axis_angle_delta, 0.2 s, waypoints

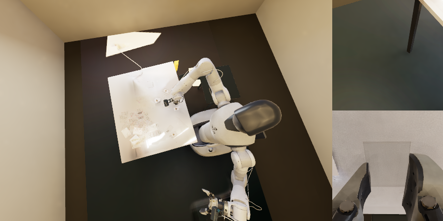R 342 -351 26, 0 0 -100, 7 -100 0, 28. L 351 449 322, 89 -36 -27, -37 -93 1, 126. Camera 505 16 1307, -4 -22 -97, -98 18 0

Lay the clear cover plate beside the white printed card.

right position: 0.1 -0.1 -0.8; rotation: -0.94 -0.22 -0.25 0.2; gripper: 1.8
